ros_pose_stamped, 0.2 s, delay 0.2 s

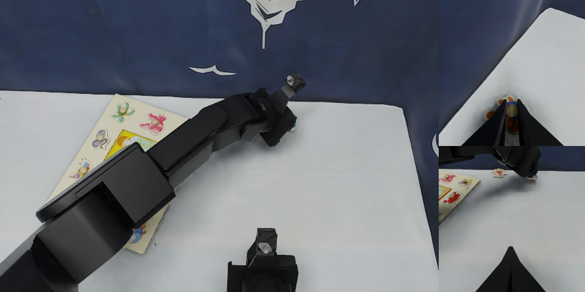R 276 -81 80, 86 -1 -50, -1 -100 0, 0. L 551 -155 32, 42 -64 -64, -84 -55 0, 12. Camera 96 -21 747, 47 1 -88, 3 -100 0
right_pose: {position: {x: 0.2762, y: -0.0814, z: 0.0798}, orientation: {x: 0.867, y: -0.003, z: 0.498, w: 0.002}}
right_gripper: {position: 0.0000}
left_pose: {position: {x: 0.5512, y: -0.1548, z: 0.0325}, orientation: {x: 0.797, y: -0.429, z: 0.374, w: 0.203}}
left_gripper: {position: 0.0118}

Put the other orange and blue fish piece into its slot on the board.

right_pose: {position: {x: 0.2760, y: -0.0813, z: 0.0798}, orientation: {x: 0.867, y: -0.002, z: 0.498, w: 0.002}}
left_pose: {position: {x: 0.5251, y: -0.1023, z: 0.0531}, orientation: {x: 0.776, y: -0.466, z: 0.366, w: 0.217}}
left_gripper: {position: 0.0000}
